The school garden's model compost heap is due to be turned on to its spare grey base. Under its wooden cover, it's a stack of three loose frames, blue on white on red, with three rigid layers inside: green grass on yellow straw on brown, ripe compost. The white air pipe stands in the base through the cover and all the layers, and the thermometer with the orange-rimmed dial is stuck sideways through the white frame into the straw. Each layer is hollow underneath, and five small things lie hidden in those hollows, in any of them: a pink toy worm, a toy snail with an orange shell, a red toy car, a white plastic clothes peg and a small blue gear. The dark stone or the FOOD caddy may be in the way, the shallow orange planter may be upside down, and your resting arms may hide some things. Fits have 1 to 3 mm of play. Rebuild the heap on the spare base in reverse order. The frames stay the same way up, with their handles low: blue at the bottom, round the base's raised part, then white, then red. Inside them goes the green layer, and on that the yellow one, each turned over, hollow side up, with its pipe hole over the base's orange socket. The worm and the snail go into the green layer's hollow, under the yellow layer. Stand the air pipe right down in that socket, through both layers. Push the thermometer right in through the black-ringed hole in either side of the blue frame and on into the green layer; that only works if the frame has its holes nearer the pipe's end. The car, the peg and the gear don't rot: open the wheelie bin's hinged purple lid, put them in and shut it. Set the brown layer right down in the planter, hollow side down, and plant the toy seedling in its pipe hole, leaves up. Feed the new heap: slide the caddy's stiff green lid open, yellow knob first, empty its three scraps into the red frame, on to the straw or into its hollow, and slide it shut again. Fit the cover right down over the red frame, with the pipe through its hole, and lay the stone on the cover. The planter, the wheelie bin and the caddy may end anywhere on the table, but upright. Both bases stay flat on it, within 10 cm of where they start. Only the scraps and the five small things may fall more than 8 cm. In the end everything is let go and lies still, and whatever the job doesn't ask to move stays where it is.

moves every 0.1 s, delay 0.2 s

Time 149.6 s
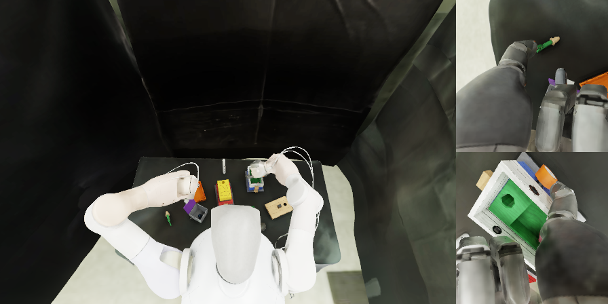C556 R543824426498587549600500505092e578733346 L435782367423563509558563551045e405688314

R501487501
R501482501
R500478501
R500474501
R500471501
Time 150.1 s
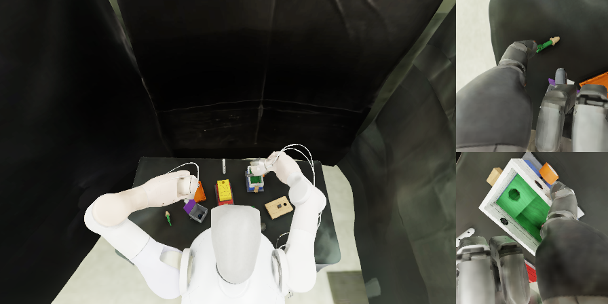C556 R543816426498587549600500505092e580728346 L435782367423563509558563551045e405688314

R501482501
R501495501
hold
hold
hold
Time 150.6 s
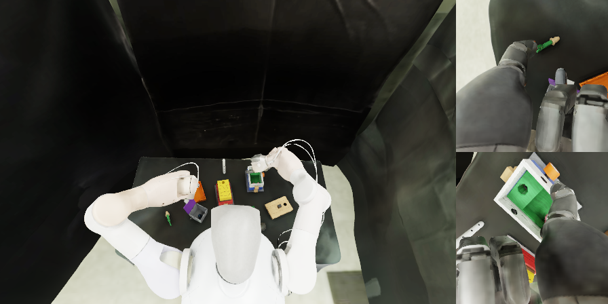C556 R543809426498587549600500505092e582723345 L435782367423563509558563551045e405689315

hold
L502502504501501499500e501501502
L509507518503505497500e503505510
L518515535505509493500e507510520
L528522546506512490500e511516528
L540527553507514487500e514523533
L550533554508516484500e516530536
L557537551507517482500e517536535
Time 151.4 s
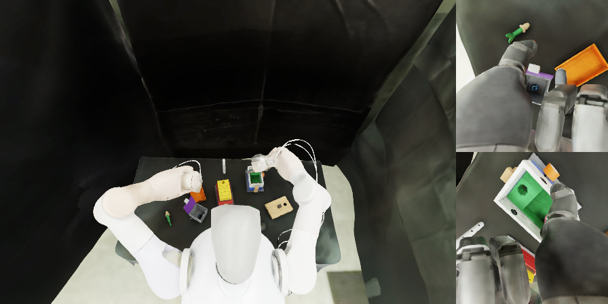C556 R543809426498587549600500505092e582723345 L449791387437573528576548545045e410696325

L561537543506515480500e518540532
L562535533505513480500e517542526
L557532524504512481500e516541521
L548528515503509483500e514537515
L535520508502506487500e510528509
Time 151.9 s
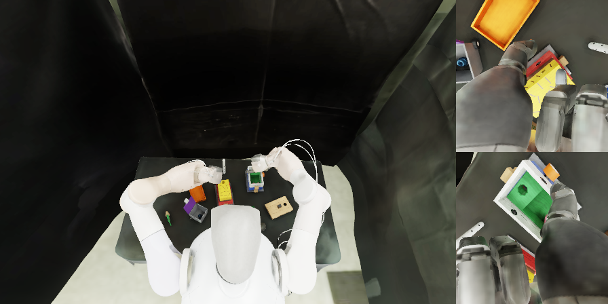C556 R543809426498587549600500505092e582723345 L482808408478584549596511524045e419714339

L520512504501503492500e506517505
L508505502500501497500e503507502
L502501501
hold
hold
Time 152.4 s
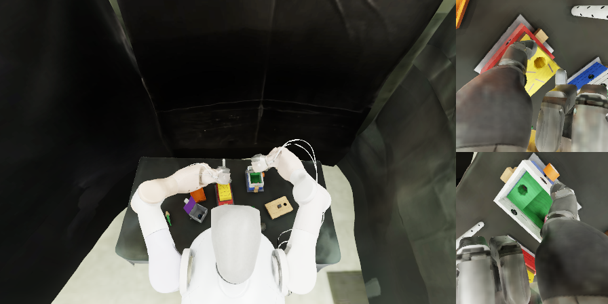C556 R543809426498587549600500505092e582723345 L492814410492586551598498519045e422724343

hold
L500501499500500500540
L500503500500500500540
L500503500500500500526
L501503500500500499509e510488504
L500503500e512486504
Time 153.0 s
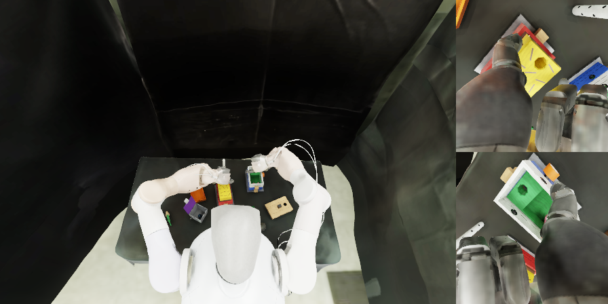C556 R543809426498587549600500505092e582723345 L492814410492586551598498519086e423724343

L501501501
L500503500
L500504500
L500504500e510493503
L500504500e511492504
